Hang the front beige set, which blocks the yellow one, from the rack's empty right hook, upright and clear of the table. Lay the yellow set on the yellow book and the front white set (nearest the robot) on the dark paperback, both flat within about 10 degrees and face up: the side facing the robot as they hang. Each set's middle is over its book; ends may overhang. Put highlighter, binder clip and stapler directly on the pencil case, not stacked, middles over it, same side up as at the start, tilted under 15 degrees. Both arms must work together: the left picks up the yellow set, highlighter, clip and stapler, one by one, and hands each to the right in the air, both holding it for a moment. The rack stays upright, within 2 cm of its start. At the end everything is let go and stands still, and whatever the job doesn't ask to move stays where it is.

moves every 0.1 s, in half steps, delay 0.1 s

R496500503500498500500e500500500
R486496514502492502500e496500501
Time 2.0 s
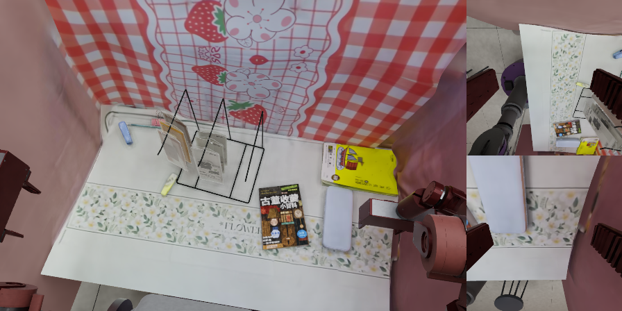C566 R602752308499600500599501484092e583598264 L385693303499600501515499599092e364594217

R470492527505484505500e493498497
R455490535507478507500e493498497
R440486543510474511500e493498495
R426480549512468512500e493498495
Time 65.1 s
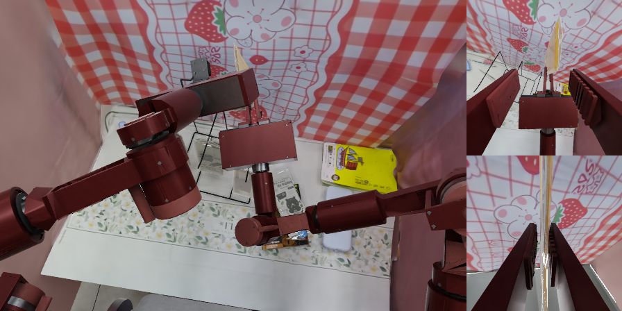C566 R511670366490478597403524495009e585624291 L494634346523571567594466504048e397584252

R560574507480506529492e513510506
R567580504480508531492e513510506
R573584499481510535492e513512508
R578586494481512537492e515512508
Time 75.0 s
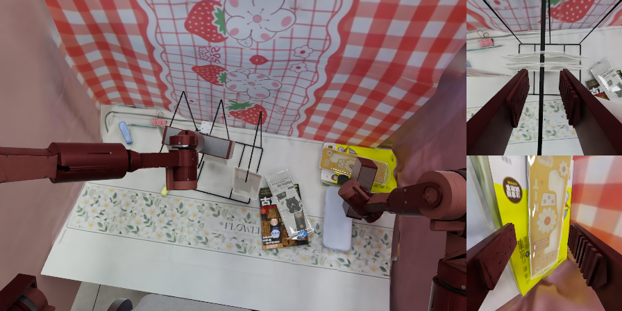C566 R595768355515576563518435574047e594621288 L482721360509590543597502476029e409600294

L497480492
L499480492
L499478490
L499478490
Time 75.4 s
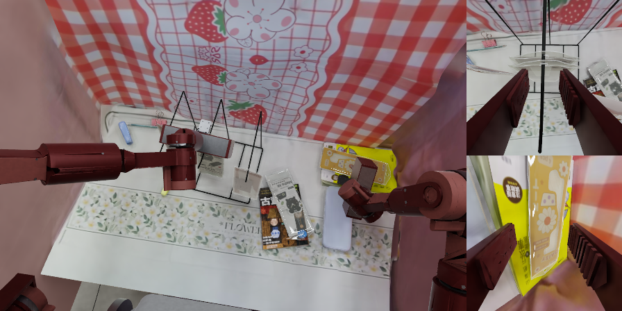C566 R595768355515576563518435574047e594621288 L482716358509590543597502476029e406598292

L497480492
L497488496
hold
hold
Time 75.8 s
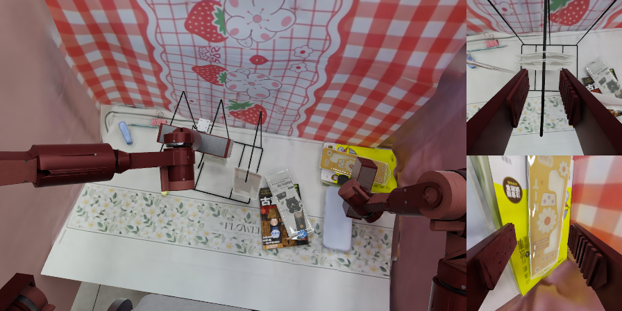C566 R595768355515576563518435574047e594621288 L481713357509590543597502476029e404597291

hold
hold
hold
hold
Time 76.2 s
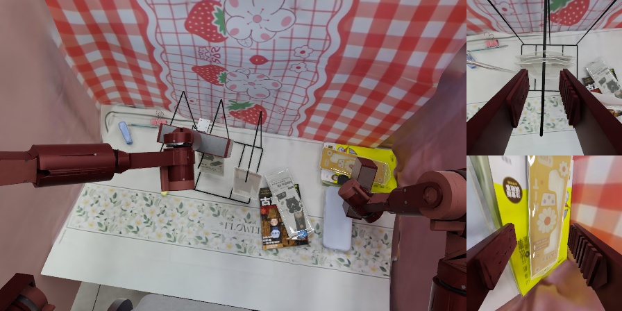C566 R595768355515576563518435574047e594621288 L481713357509590543597502476029e404597291

hold
hold
hold
hold
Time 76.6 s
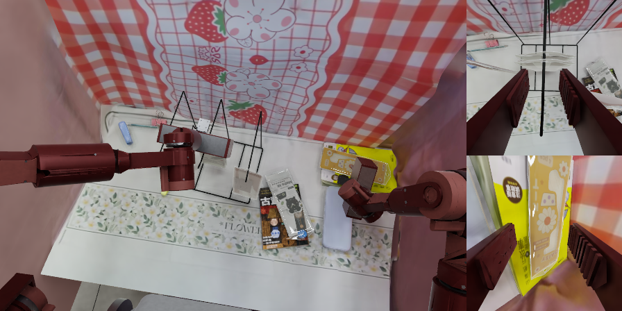C566 R595768355515576563518435574047e594621288 L481713357509590543597502476029e404597291

hold
hold
hold
hold
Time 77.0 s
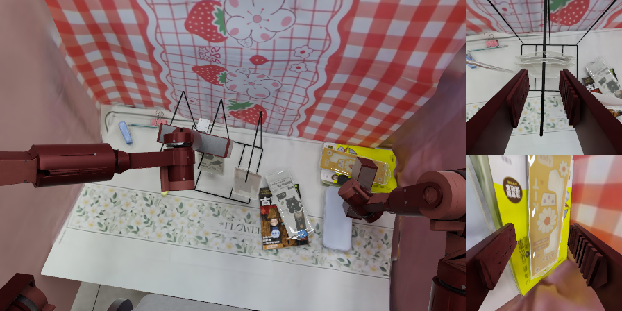C566 R595768355515576563518435574047e594621288 L481713357509590543597502476029e404597291

hold
hold
hold
hold
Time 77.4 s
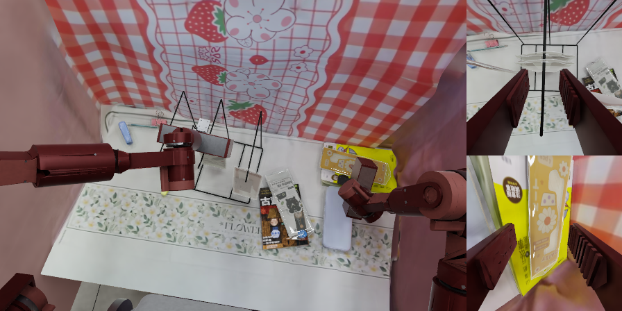C566 R595768355515576563518435574047e594621288 L481713357509590543597502476029e404597291

hold
hold
hold
hold
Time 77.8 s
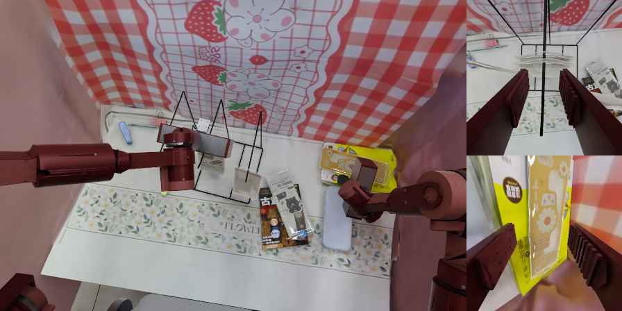C566 R595768355515576563518435574047e594621288 L481713357509590543597502476029e404597291

hold
hold
hold
hold
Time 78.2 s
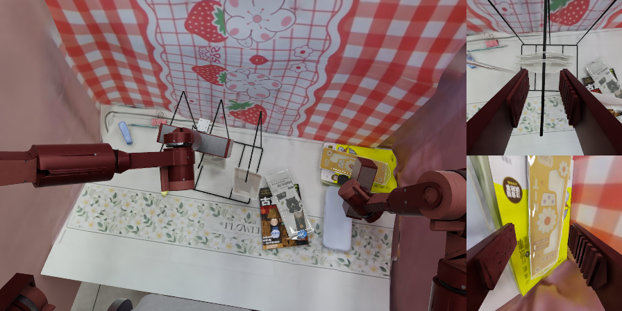C566 R595768355515576563518435574047e594621288 L481713357509590543597502476029e404597291

hold
hold
hold
hold
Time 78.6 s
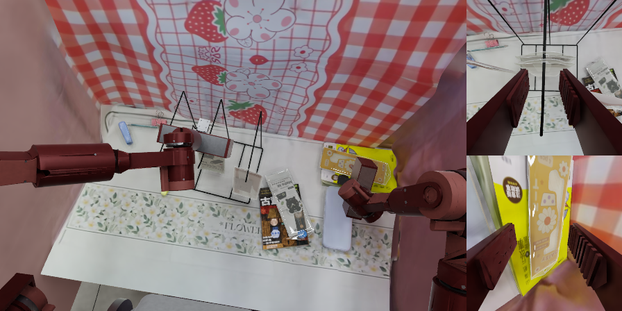C566 R595768355515576563518435574047e594621288 L481713357509590543597502476029e404597291

hold
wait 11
L485502506503504504500e499494490
L440506519507512509500e484484472
L393510528512520512500e467474452
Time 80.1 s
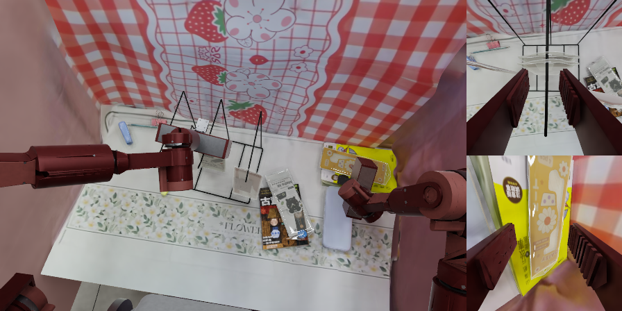C566 R595768355515576563518435574047e594621288 L480713357509590543597503474029e404597290

L371510527512524514500e459472441
L381506518510520513500e463476445
L422500508505512507500e474486461
L468498501e487494484
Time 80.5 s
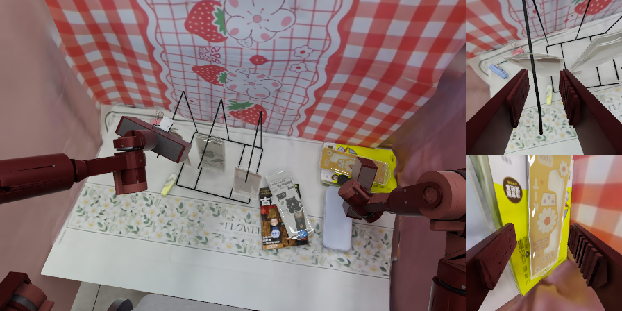C566 R595768355515576563518435574047e594621288 L454716362507587549590516459029e397591279

L494500501
hold
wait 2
L503510504
L503518510
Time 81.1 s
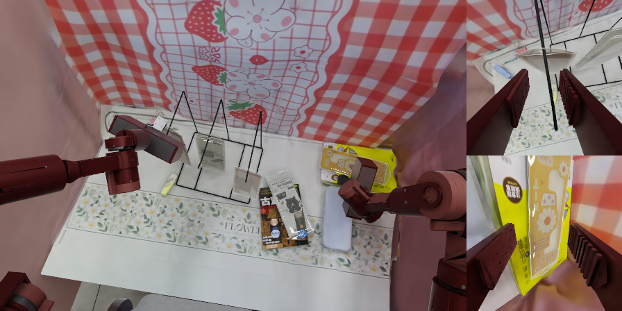C566 R595768355515576563518435574047e594621288 L452716362507587549589516458029e396591278

L504522512
L504522512
L504522512
L502520512
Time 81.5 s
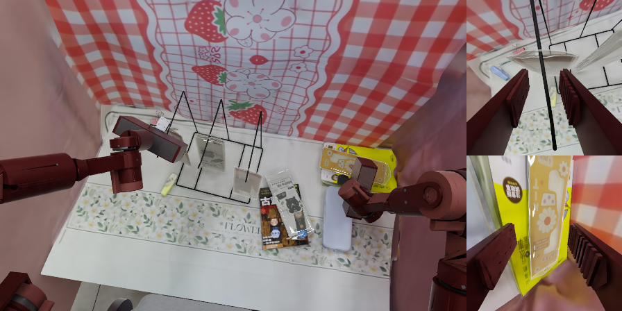C566 R595768355515576563518435574047e594621288 L453720364507587549589516458029e400592280

L502510514
L504502516
L506500515
L504498516
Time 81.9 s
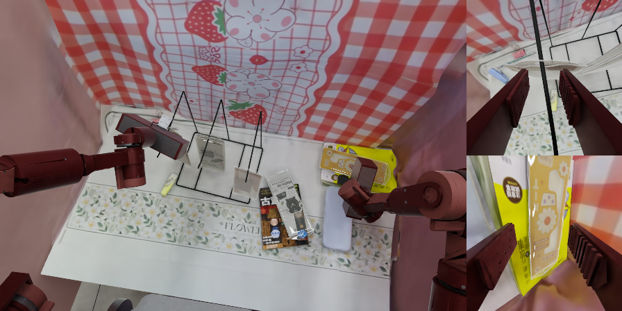C566 R595768355515576563518435574047e594621288 L453722368507587549589517458029e402593283

L504498516
L504498516e507504507
L504498514e507504505
L506498513
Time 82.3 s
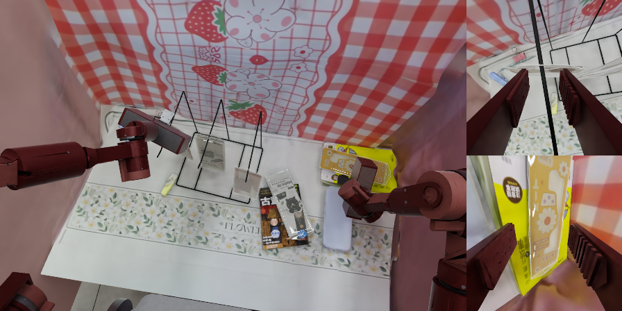C566 R595768355515576563518435574047e594621288 L454721371507587549589516458029e402594285

L504498516
L506498515
L504500516
L504500516
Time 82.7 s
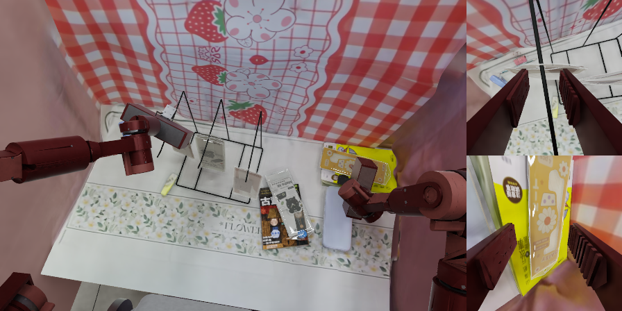C566 R595768355515576563518435574047e594621288 L455721374507587549589517458029e402595287

L503500508
L499490496500500500519
L497482490500500500519
L497480490500500500505
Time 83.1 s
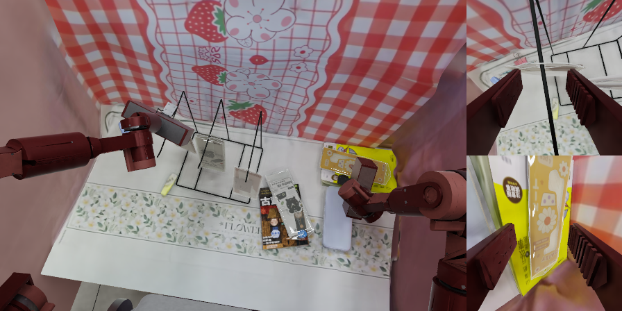C566 R595768355515576563518435574047e594621288 L456720375507587549589517458045e401596288

L497480490
L497480490
L496480488
L499488494
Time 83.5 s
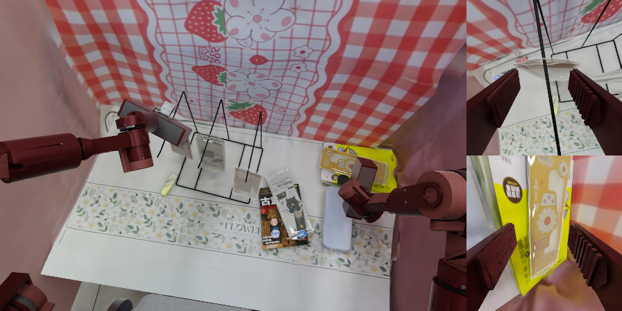C566 R595768355515576563518435574047e594621288 L455716373507587549589517458048e398594286

hold
hold
hold
hold
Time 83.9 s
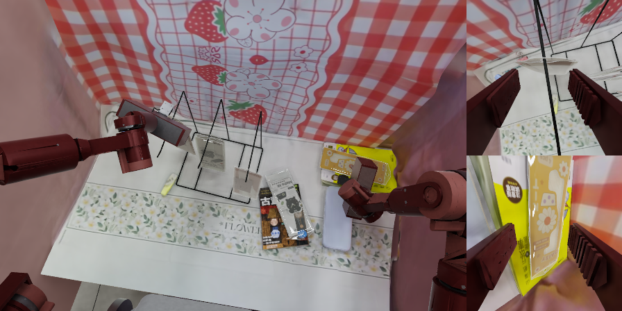C566 R595768355515576563518435574047e594621288 L455715372507587549589517458048e397594285

hold
hold
hold
hold
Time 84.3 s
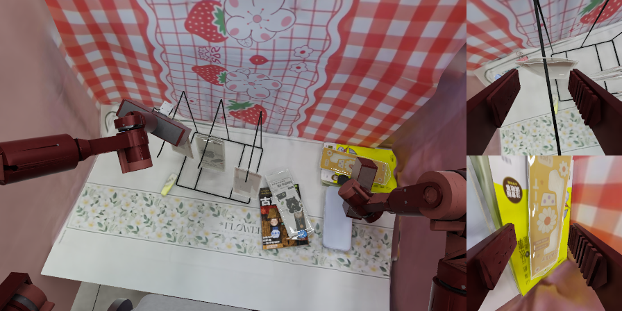C566 R595768355515576563518435574047e594621288 L455715372507587549589517458048e397594285

hold
hold
hold
hold
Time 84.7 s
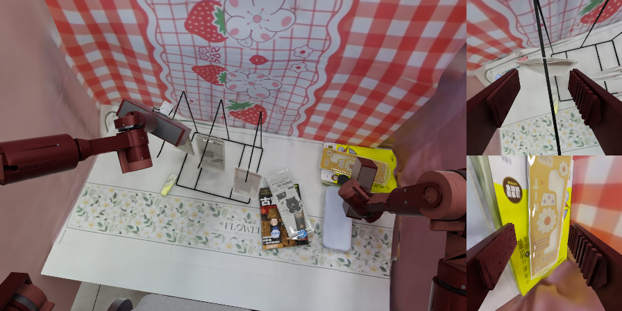C566 R595768355515576563518435574047e594621288 L455715372507587549589517458048e397594285

hold
hold
hold
hold
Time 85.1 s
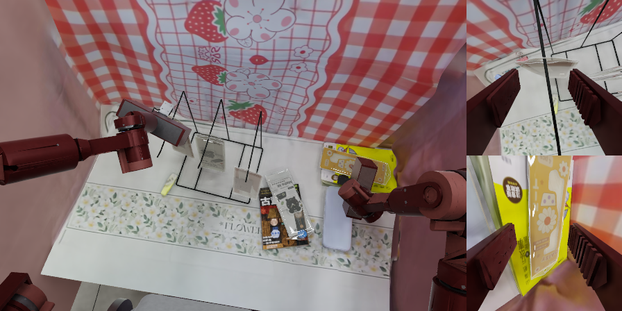C566 R595768355515576563518435574047e594621288 L455715372507587549589517458048e397594285

hold
hold
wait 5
L500498502502504502500e503498495
L507492509509518507500e510494486
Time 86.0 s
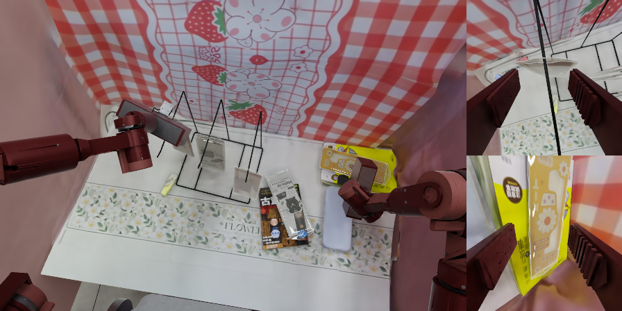C566 R595768355515576563518435574047e594621288 L455715372507587549589517457048e397594284

L516486516518538513500e519492477
L524480515526554522500e527488466
L531480507529568530500e536488458
L535486493528580536500e541488451
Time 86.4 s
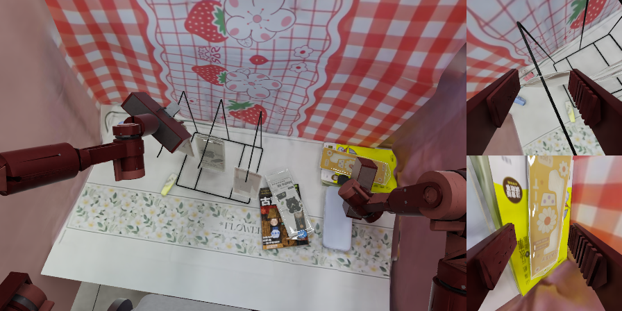C566 R595768355515576563518435574047e594621288 L459711375514580558568535435048e401592279

L534496473527586543500e544488445
L529510451523590547500e546492441
L516524429516592550500e547494438
L499538411509588549500e534496444
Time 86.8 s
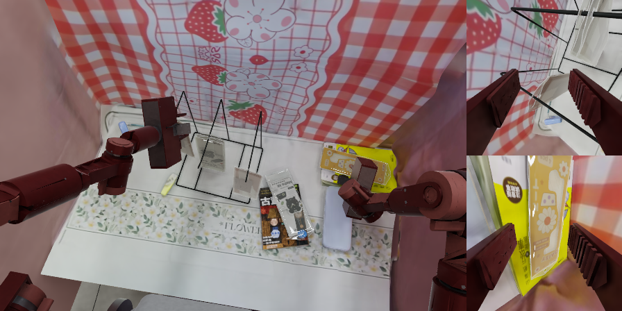C566 R595768355515576563518435574047e594621288 L466712367528577557500560420048e412590267

L475548403503586550500e538500444
L461548401496574543500e539502448
L451546404491562538500e533504453
L449538419493550531500e529504461
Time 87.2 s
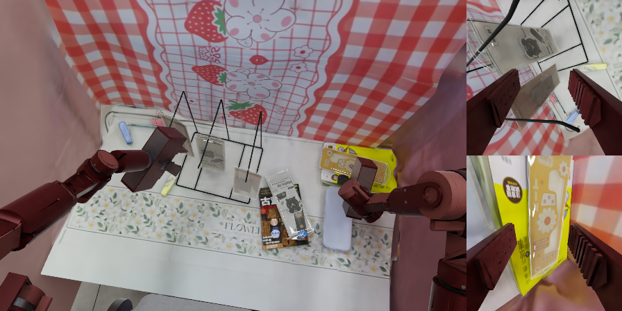C566 R595768355515576563518435574047e594621288 L461722346530587539436549441048e419590257

L456526438493536523500e520504471
L472514464494520513500e511502482
L488504488499508504500e505502493
L495502497
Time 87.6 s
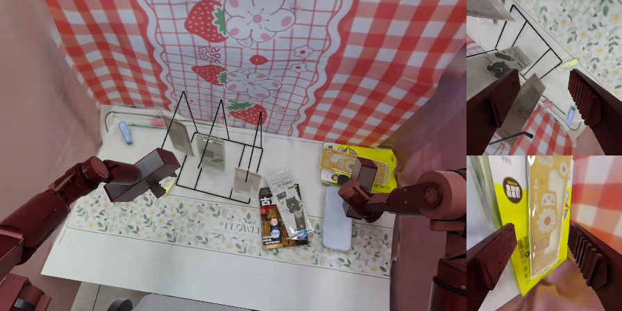C566 R595768355515576563518435574047e594621288 L454727335525593529418536456048e423590251

hold
hold
hold
L496508501499504504500e505502507
L489528508500514512500e499504536
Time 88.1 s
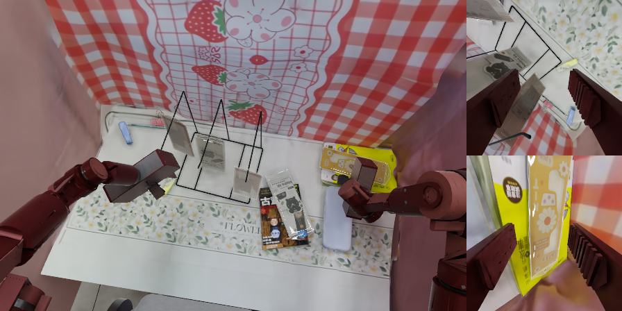C566 R595768355515576563518435574047e594621288 L453728335525593528417535457048e423591253

L480552515501528520500e489506574
L475576522502542524500e480514608
L474594528502552526500e476528635
L474606530502556526500e473544646
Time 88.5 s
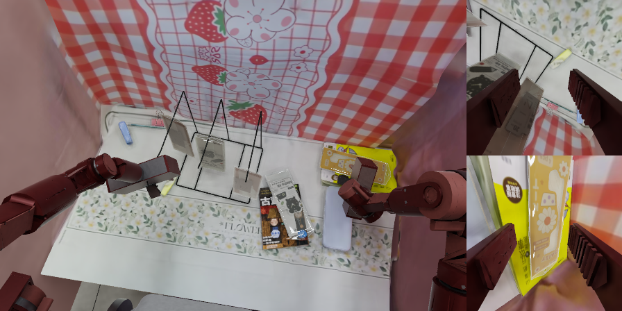C566 R595768355515576563518435574047e594621288 L448740340516595525404521480048e420594269

L478614532504558524500e471558648
L484614529505558519500e470570640
L489608524504554516500e472576623
L492596517503544510500e475574601
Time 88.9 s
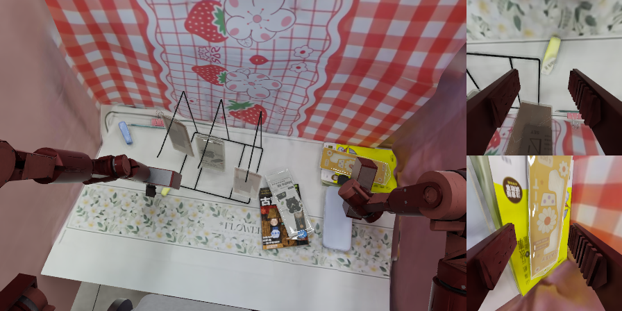C566 R595768355515576563518435574047e594621288 L444763347510597523403504525048e414605298

L496574511503534506500e479560574
L497546505501518504500e492538542
L500518500500508502500e500514514
hold
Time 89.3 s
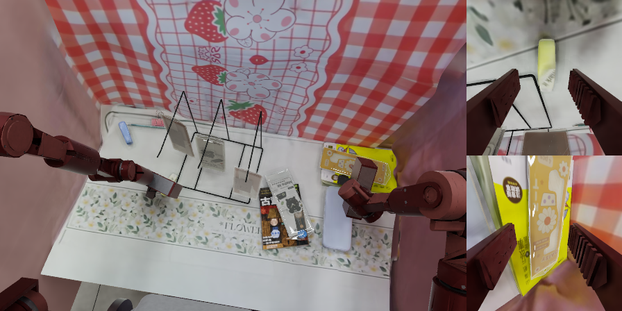C566 R595768355515576563518435574047e594621288 L444776349511597523410500544048e410616312

hold
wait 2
L498510500500496500500
L497518505500494500500
L497522505
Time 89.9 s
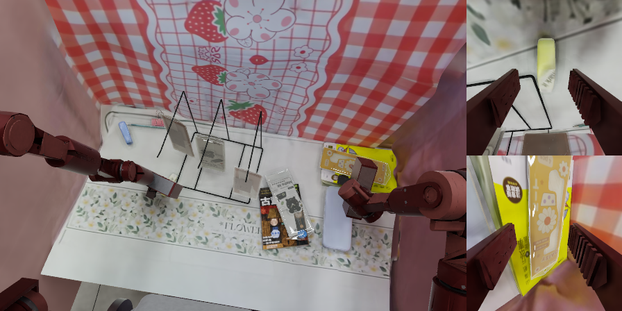C566 R595768355515576563518435574047e594621288 L444778350511597523410500544048e411617313

L499522504500496500500
L501522504
L503522504
L502512502
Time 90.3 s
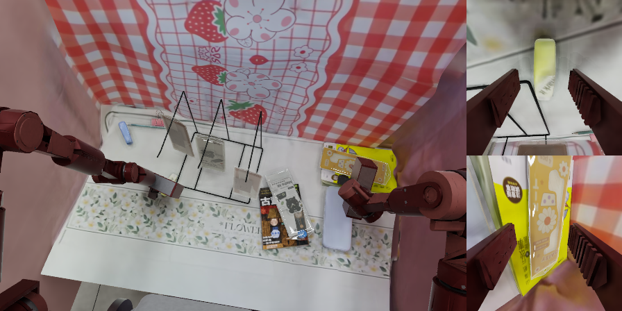C566 R595768355515576563518435574047e594621288 L444782351511597524409500542048e411621316

L500510502
L501516504
L502514502
L500506500500500500494
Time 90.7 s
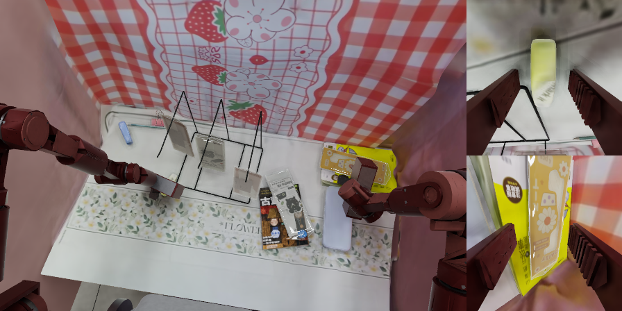C566 R595768355515576563518435574047e594621288 L444785351510597524409500542048e412624318

L500502500500500500494
L500500500500500500489
L500500500500500500489
L500500500500500500489
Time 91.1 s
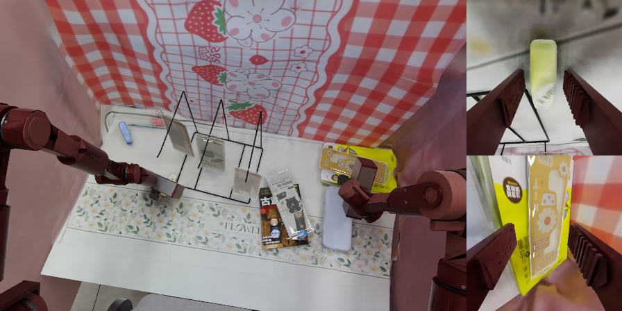C566 R595768355515576563518435574047e594621288 L444786351510597524409500542036e412624319

L500500500500500500489
L500500500500500500489
L500500500500500500489
L500500500500500500489
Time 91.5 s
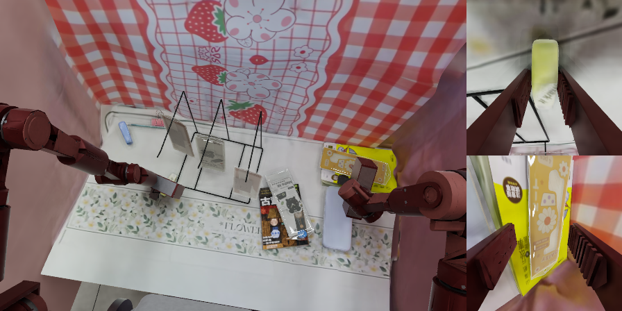C566 R595768355515576563518435574047e594621288 L444786351510597524409500542024e412624319

L500500500500500500494
L500500500500500500494
L500490498500500500494
L499480496500500500504
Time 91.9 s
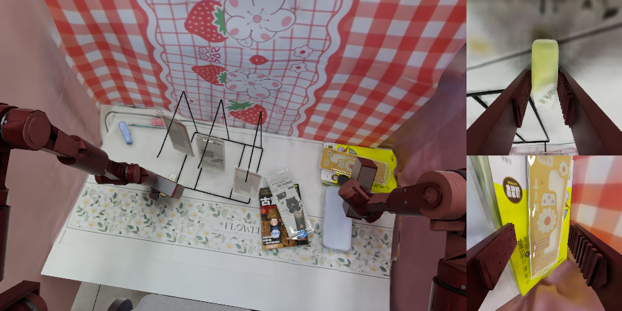C566 R595768355515576563518435574047e594621288 L444785351511597524409500542024e412624318

L499478496
L499478496
L499476496
L499476496
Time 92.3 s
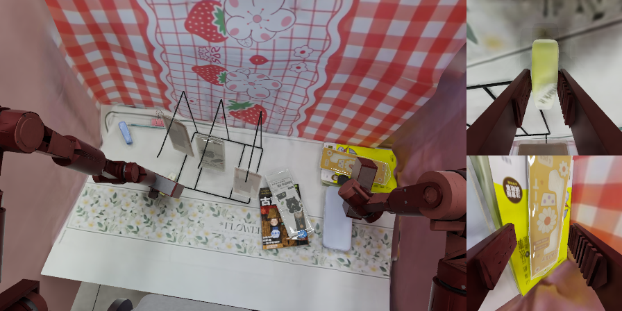C566 R595768355515576563518435574047e594621288 L444781351511597524409500542024e412620316

L500488498
hold
hold
hold
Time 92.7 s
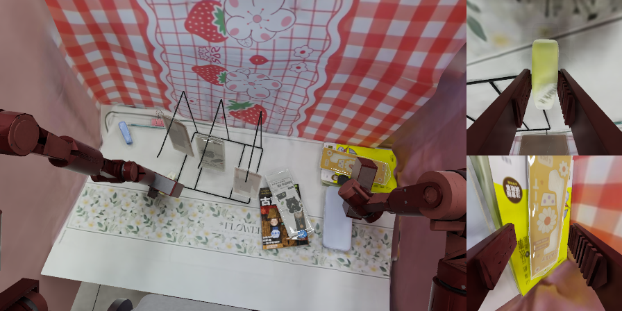C566 R595768355515576563518435574047e594621288 L444778350511596524409500542024e412618313

L538494482498514498500e508498497
L630480436491552493500e525494490
L720458374486594488500e544492483
L752436321485620484500e555492476
L726422296487620484500e557492473
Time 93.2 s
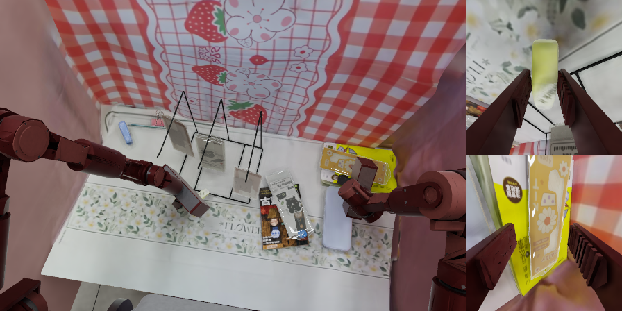C566 R595768355515576563518435574047e594621288 L470774336522597511432507573024e417617311

L663426318492602485500e547494477
L592450381497566490500e528498486
L531480453499522496500e511500494
L505498493
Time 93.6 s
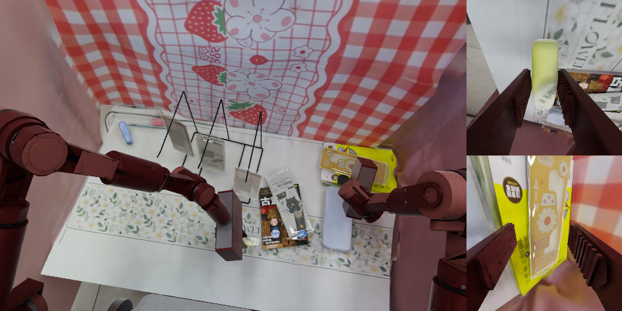C566 R595768355515576563518435574047e594621288 L507759299531594484501516599024e426616307

hold
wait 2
R488500500500494500500e504500499
R459498498496478499500e503494493
R422492495493458497500e502486488
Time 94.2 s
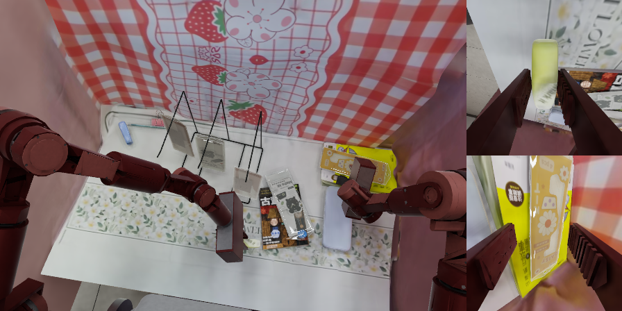C566 R593768355513577563514436575047e594621288 L507759298531594484502516599024e427616307

R391486490491440497500e503480481
R371480475491424493500e504474475
R360472458492410489500e504472471
R361468438496402486500e505470467
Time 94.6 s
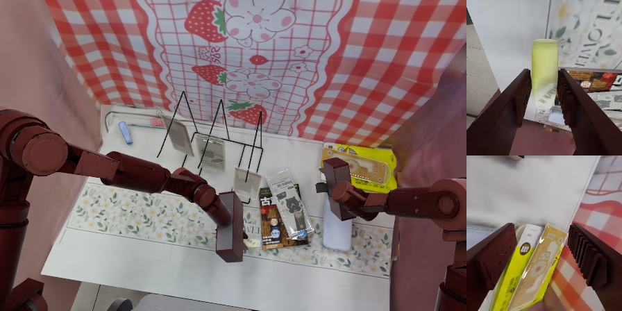C566 R568765351485581557471442576047e594616284 L507759298531594484502516599024e427616307

R375466422500398484500e505470467
R393466409501396482500e505470465
R417466405505400481500e505472465
R443470405507406481500e503474465
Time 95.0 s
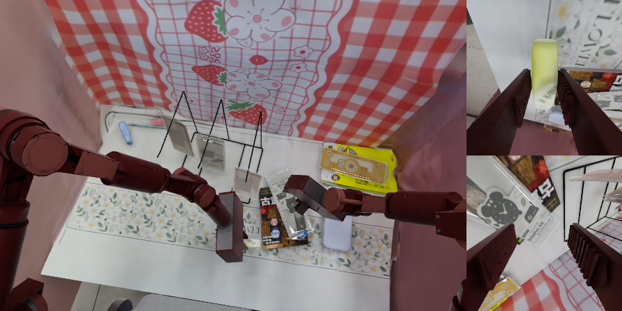C566 R542758333460585533419450530047e595610277 L507759298531594484502516599024e427616307

R465474416505418481500e502476469
R484480434506432483500e502482473
R495486452506448487500e501486482
R500492474503472493500e502492488
